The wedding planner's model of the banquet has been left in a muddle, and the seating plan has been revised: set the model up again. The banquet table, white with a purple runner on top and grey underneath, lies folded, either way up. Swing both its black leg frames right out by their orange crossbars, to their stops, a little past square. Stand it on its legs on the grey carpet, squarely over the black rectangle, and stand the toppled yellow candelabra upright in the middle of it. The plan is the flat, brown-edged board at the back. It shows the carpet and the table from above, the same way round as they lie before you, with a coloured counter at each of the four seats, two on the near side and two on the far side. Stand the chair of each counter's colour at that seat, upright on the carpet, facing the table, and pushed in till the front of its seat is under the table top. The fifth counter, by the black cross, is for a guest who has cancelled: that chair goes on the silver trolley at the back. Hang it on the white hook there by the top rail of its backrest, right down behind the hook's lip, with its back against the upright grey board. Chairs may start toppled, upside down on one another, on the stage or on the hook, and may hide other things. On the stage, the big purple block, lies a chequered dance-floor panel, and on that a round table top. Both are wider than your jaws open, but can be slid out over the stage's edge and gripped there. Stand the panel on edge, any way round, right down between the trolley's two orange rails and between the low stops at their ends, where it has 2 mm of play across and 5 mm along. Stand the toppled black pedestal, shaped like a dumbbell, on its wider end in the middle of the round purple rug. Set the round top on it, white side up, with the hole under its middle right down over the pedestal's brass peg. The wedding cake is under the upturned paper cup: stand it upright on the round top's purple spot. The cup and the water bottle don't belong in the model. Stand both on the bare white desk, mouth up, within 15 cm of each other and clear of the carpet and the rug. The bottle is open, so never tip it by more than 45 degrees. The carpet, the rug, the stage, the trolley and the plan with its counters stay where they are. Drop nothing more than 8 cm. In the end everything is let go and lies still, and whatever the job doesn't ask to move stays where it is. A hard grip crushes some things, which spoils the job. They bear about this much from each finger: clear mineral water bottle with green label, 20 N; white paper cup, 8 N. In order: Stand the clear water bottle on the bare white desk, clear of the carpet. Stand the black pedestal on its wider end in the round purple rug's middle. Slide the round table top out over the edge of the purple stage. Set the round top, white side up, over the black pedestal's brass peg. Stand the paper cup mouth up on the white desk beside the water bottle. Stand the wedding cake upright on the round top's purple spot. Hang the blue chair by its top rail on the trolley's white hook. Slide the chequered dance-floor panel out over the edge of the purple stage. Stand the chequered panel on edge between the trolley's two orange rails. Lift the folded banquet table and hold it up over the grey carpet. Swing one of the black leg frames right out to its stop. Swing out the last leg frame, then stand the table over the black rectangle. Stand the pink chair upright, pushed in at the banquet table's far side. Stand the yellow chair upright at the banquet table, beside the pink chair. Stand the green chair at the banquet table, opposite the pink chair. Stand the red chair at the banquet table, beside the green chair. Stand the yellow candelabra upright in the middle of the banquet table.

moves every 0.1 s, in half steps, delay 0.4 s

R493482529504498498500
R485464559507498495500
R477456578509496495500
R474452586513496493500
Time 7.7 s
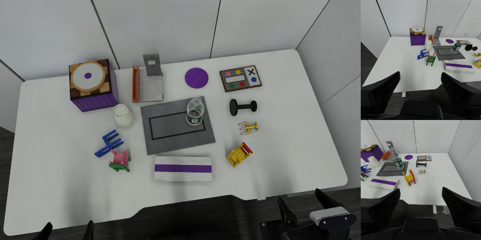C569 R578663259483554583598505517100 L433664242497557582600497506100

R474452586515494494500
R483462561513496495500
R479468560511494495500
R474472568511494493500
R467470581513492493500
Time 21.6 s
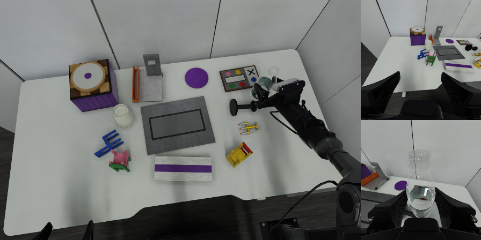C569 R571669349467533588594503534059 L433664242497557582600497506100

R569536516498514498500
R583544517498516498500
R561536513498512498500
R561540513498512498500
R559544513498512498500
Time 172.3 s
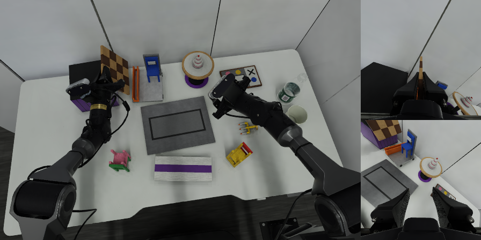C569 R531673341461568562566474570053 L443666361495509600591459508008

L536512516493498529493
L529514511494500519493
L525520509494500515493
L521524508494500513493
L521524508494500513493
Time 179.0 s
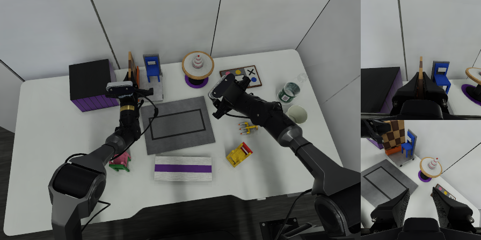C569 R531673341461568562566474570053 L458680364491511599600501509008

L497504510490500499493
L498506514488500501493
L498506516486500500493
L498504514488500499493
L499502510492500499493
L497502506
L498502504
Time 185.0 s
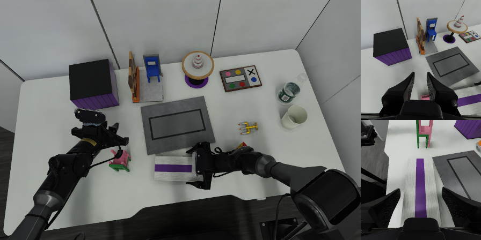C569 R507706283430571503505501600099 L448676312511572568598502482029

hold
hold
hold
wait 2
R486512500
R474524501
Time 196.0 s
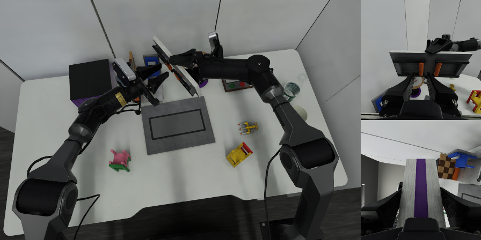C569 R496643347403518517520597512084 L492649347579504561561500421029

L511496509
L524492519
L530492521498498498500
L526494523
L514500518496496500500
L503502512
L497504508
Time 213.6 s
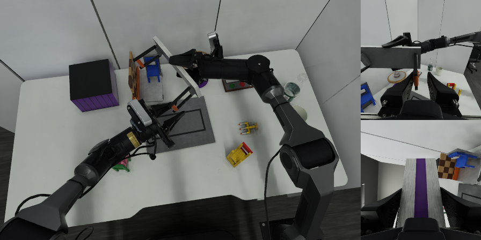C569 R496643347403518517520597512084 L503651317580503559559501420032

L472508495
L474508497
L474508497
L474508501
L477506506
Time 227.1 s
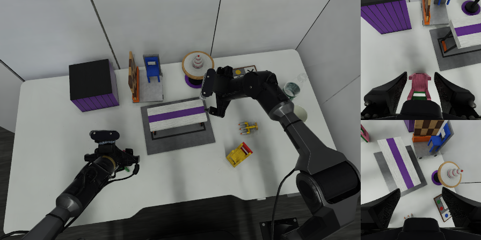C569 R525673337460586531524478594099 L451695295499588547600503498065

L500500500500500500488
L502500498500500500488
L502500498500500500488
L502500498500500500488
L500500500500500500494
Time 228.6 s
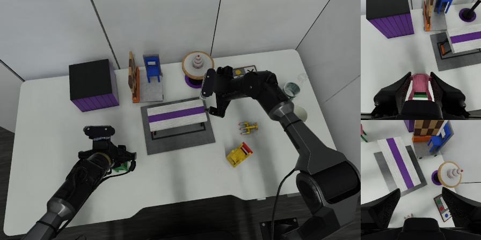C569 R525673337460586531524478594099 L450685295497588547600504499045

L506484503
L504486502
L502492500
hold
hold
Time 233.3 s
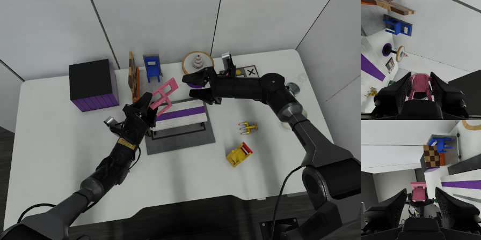C569 R505649335407531521528595484067 L485653326544503590476404515045

R498496504 L500508498
L500504498
hold
hold
hold
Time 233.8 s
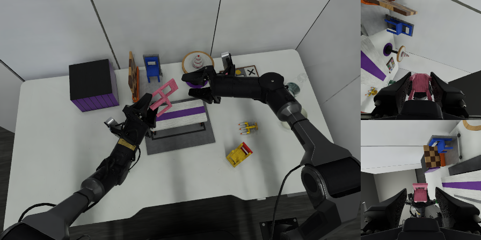C569 R505649335407530521527595484067 L484654326544503590475405516045

hold
hold
hold
R483506504
R469510509
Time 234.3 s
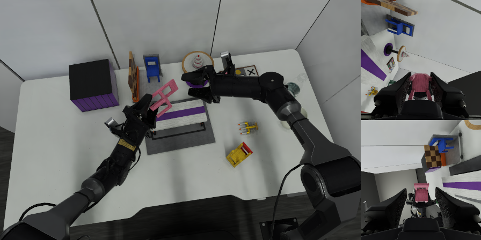C569 R505649335407529521526595484067 L485655326544504590474405516045

R467512510
R469512511
R475510511
R479508512
R483506510
R489504509
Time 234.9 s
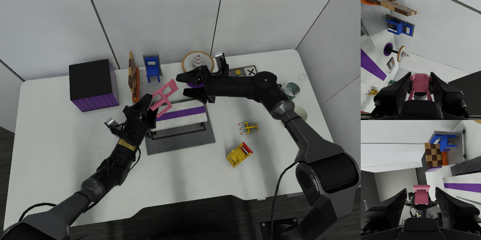C569 R500650336406529519526595485067 L485655326544504590474405516045

R489504509
R487504509
R485506508
R489506507
R495504508
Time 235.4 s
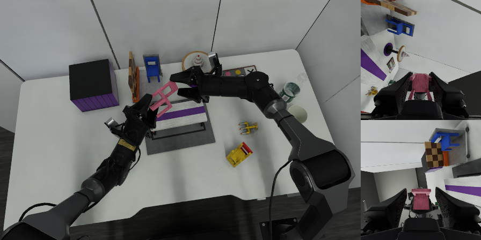C569 R496652337406529519526595485067 L485655326544504590474405516045

R499500506
R499500506
R499500506
R500500504
hold
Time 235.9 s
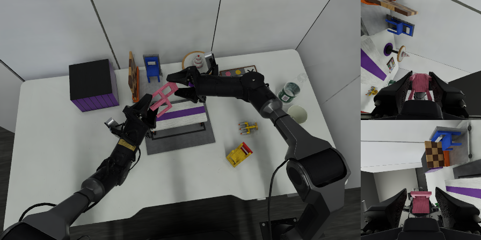C569 R494652337406529519526595485067 L485655326544504590474405516045

R502500502498502500494
R500500500500502500494
R500500500500500500488
R500500500500500500488
R500500498500500500488
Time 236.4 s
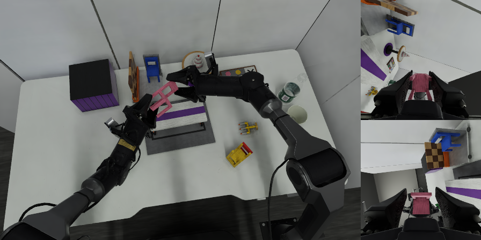C569 R494653338407529521526595484066 L485655326544504590474405516045

R500500498500500500488
R500500498500500500488
R500500498500500500488
R500500498500500500494
R500500498500500500494
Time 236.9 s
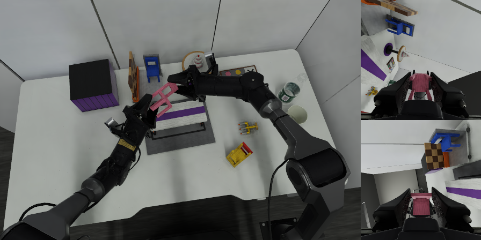C569 R494653338407529521526595484047 L485655326544503590474405516045

R500500498500500500494
R500500498500500500504
hold
hold
L500500502502500500520
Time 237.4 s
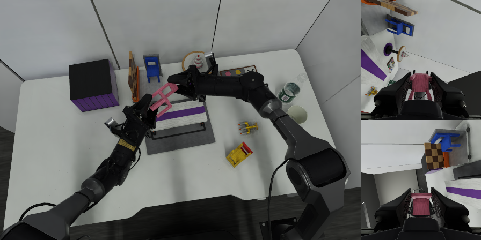C569 R494653338407529521526595484046 L485655326544503590474405516045

L500500502500500500520
L500500500500500500513
hold
hold
hold
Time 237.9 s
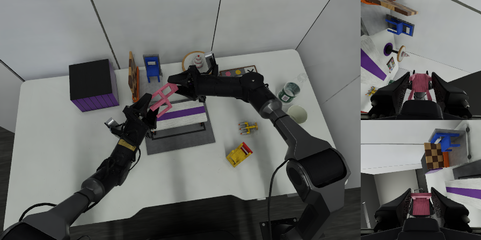C569 R494653338407529521526595484046 L485655326544503590474405516052

hold
L490502483
L480502464
L470500440
L466492428
R519492524507502489500 L460494439500496504500
R537486548515506477500 L457500455495494511500
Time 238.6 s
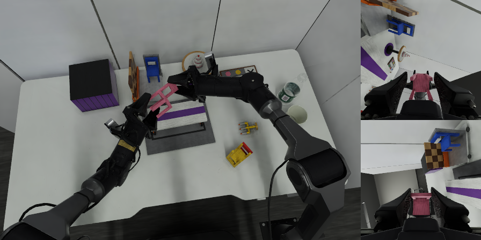C569 R494653338407529521526595484046 L484656324544504590475405517065

R533486546512506479500 L469500474497496512500
R538496555515508473500 L463514488490494521500
R540504559516508468500 L456524495483492528500
R537510562520508460500 L448532496478490536500
R534512558523510458500 L446534494476490538500
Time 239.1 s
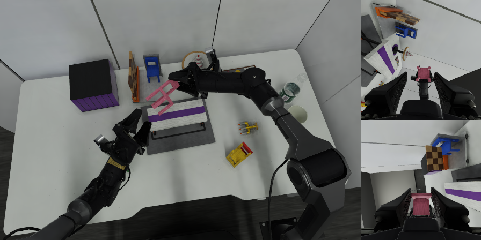C569 R496650341408533523531594489046 L478656313543507590477404519065

R526518553523510458500 L447530490476492538500
R519522548523510458500 L445526488476494536500
R509528543523510458500 L442524482474494533500
R502530538525510458500 L442524478474496533500
R496534534527510459500 L443522470472498533500
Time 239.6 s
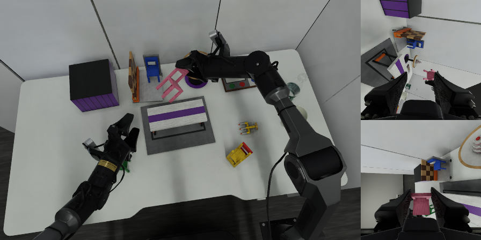C569 R502649350419549531552585501046 L469663311535527589495405531065

R492536533527510459500 L443522466472498533500
R485540529526510461500 L442520457470500531500
R481544524528510461500 L443520451470500531500
R474548519528510461500 L446518444469502529500
R468554515528510461500 L446516440466502531500
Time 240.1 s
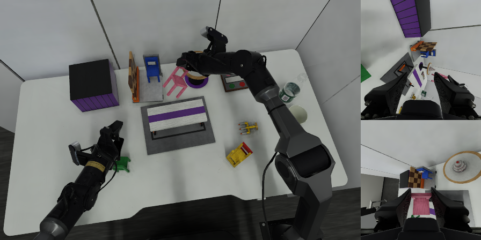C569 R503654356437564543574566511046 L458670306524551583516414548065

R461566506527510459500 L460508457477502522500
R456574501526510461500 L476500477489500511500
R450574495524508464500 L489494495
R449570490524506468500 L494490499
R453562489521506472500 L496490502
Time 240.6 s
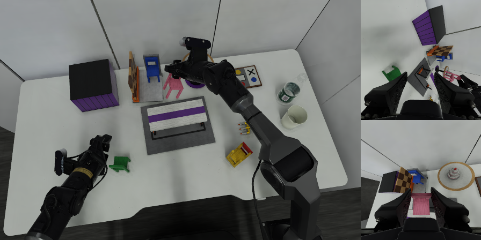C569 R498663358458570558590540518046 L447676295513571569532431565065

R470540495514504483500 L496490502
R479536492511502487500 L496492502
R485532490509502491500 L496494500
R487534491507504491500
R485534490505502490500
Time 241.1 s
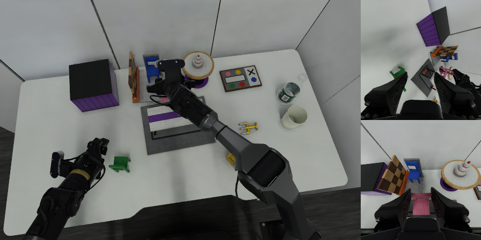C569 R489676355476569569597516518046 L445677293511574566534435567065

R485532488505502492500
R491526491505502492500
R494522495505502494500
R496524496503502494500
R496524496503502494500
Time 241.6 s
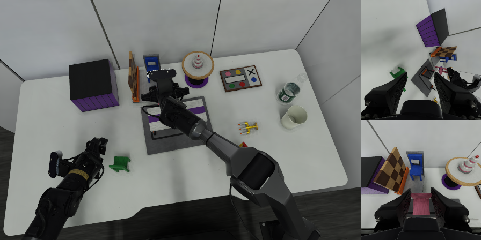C569 R485681352481566572598508518046 L445676293511574567535434567065

R495526493503502492500
R496520496503500494500
R500516500
R502512502
R502508502
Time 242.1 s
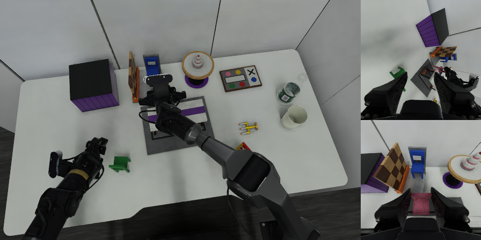C569 R483685350483565574598505517046 L445676293511574567534434567065

R500508502
R500508504
R500506504
R500506502
hold
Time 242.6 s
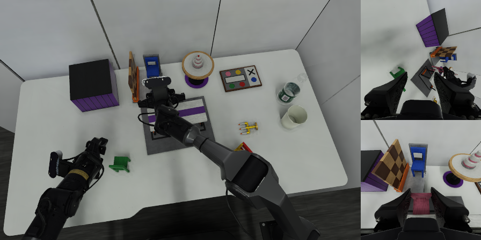C569 R482686350484565574598504517046 L445676293511574567534434567065

hold
hold
hold
R501506494
R501510490
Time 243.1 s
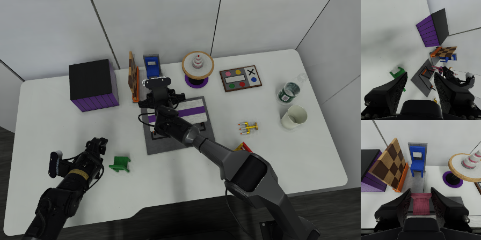C569 R482687350485565575598503517046 L445676293511574567534434567065

R501512488
R500506486
R500502486
R500502486500500500500
R499502488
R499500490
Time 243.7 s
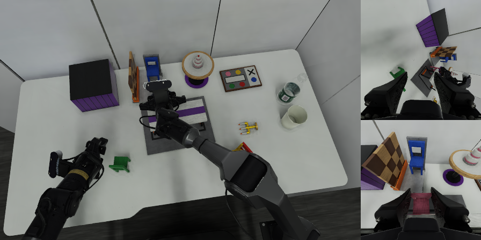C569 R483690349486566574599502517046 L445676293511574567534434567065

R499500492
R499500494
R501500494
R501500494
R501500494
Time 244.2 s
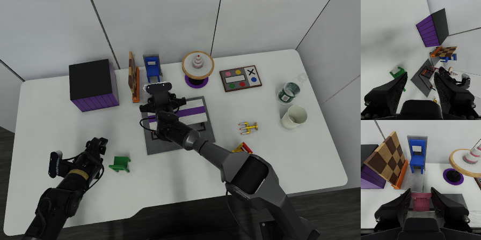C569 R483690348485565575598502517046 L445676293511574567534434567065

R500500496
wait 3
R502500500500502500532
R502500500500500500532
R502500500500500500521
hold
R502496504
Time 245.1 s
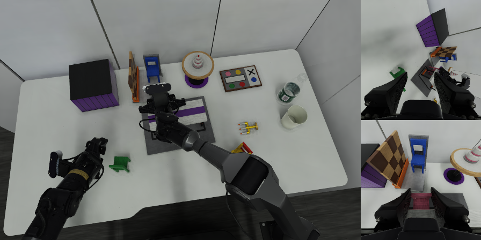C569 R483690347485565574598502518051 L445676293511574567534434567065

R502496504
R500496502
R502478478
R505458456
R504462460
R501476476 L524502517505514507500
R501494492 L549504532513528513500
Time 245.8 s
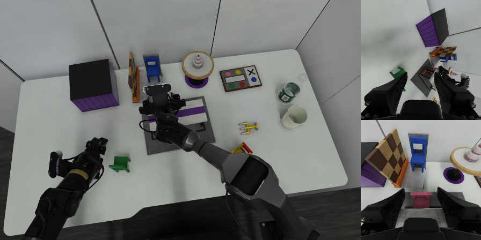C569 R483691346485565574598502518076 L445676293511574567534434567065

R529490493500504500500 L568504544518538518500
R551476492500506504500 L577506547520542520500
R573466498499510506500 L574506540520538518500
R583464511501514508500 L569506534518534518500
R582468519501514510500 L563506527516530516500
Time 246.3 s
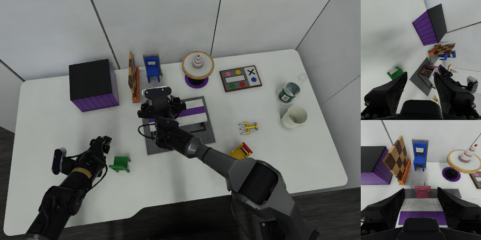C569 R483685340485565574598503518076 L448676296514572568541433562065

R584474519501514510500 L564506523517528514500
R582474519499512510500 L566508521517528514500
R580474519499512510500 L566510519519528514500
R580474519499512510500 L567510517519526514500
R583476517499512510500 L565510515519524514500
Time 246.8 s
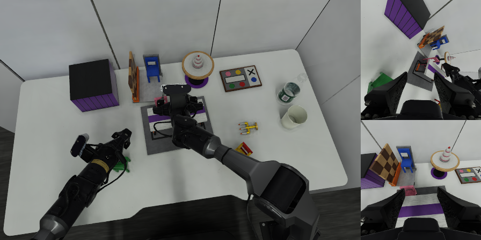C569 R498678340489566575599507509076 L461677302523566572561433542065

R581478515499512510500 L563510513519524514500
R581478515499512510500 L565508511519524514500
R581478515497510510500 L565510509519524512500
R579476515497510508500 L566510507519524512500
R579476517499510508500 L566510505521524512500
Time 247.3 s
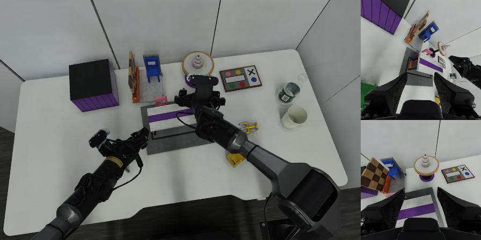C569 R515672343492566575599515498076 L473679305531561573573436522065

R581476515499510508500 L568510501521526512500
R579478515499510510500 L568510499521526512500
R579476515499510510500 L569512495521526512500
R579476517499512510500 L571512492523526513500
R579476517499510508500 L570512490523526513500
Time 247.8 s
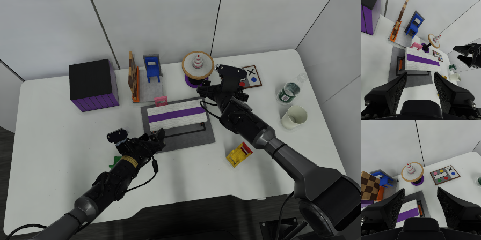C569 R533666346495566575597521488076 L485681307538555574581441502065

R579476517499510508500 L570512488523526513500
R581472517499510508500 L570512486525526513500
R578468519501512508500 L570512484525526511500
R551474516503506506500 L577516476527528511500
R525482511 L586518469531532513500
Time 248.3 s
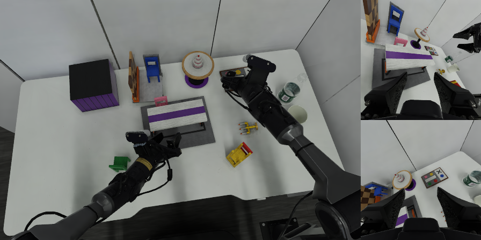C569 R548662349498567574594527478076 L496683306546549574584448483065

R507490507 L567514473525524511500
R503490508 L568514469525524511500
R503490508 L572514464527526509500
R503490508 L560514470523522509500
R501492508 L560516462525522509500
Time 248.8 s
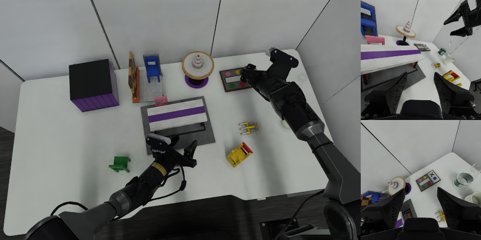C569 R561658350499568573591531471076 L510687302555541572582461459065

R499494506 L567518455529524509500
R500496504 L559514460525522507500
L557514458526522505500
L553514458526520505500
L555516454526520505500
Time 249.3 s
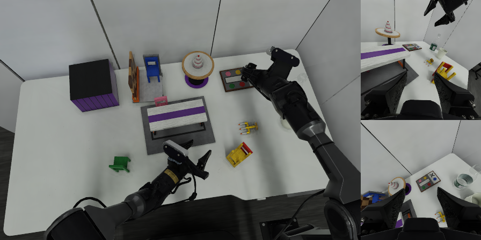C569 R561658351499568573591531472076 L522690297564534569577475442065

L540512464518516504500
L535510474514512502500
L532510481512510501500
L534510482512510501500
L532510481510510501500
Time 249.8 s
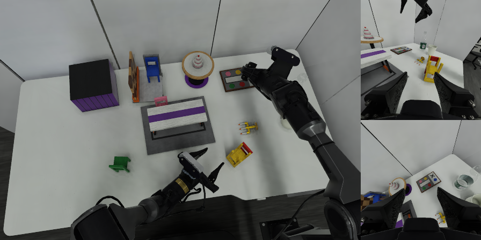C569 R561657351499567574591532473076 L531692291570527566570488430065

L528510483508508501500
L526508483506508501500
L524508485506508501500
L522508484506508501500
L522510484506506501500
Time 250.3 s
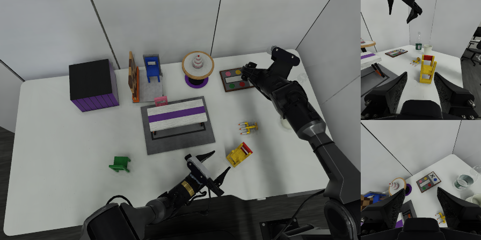C569 R561657351499567574591532473076 L537694288574523564566496425065

L518508484506506501500
L511506487504506498500
L507504489
L505504492
L505504492
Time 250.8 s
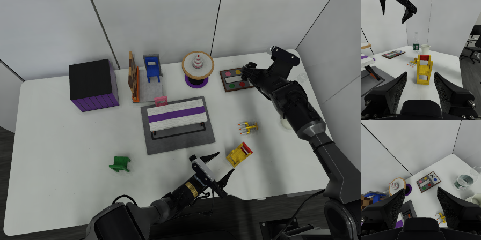C569 R561657351499567574591532473076 L541695287575521562564499423065

L505504490
L505504492
L503502494
L502502496
L502500496
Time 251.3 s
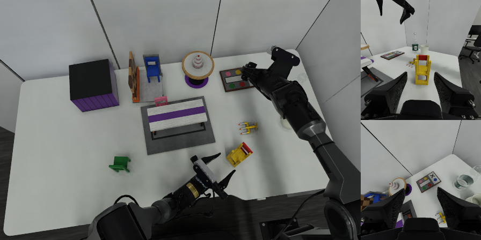C569 R561657351499567574591532473076 L541695287576520562563500422065

hold
hold
hold
hold
hold
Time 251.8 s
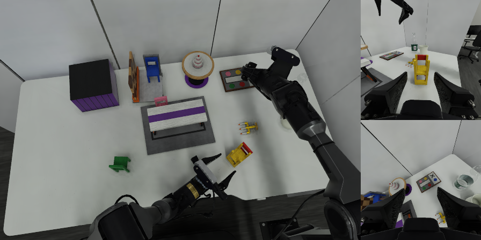C569 R561657351499567574591532473076 L542695286577520561562501422065

L515504514
L529506527
L539508532
L539512530
L531514526
L526512523
L512510515
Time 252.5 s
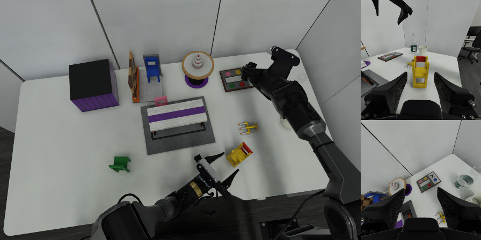C569 R561657351499567574591532473076 L544695287577518561562500421065

L505508511
L499506508
L497504508
L497504506
L497504506
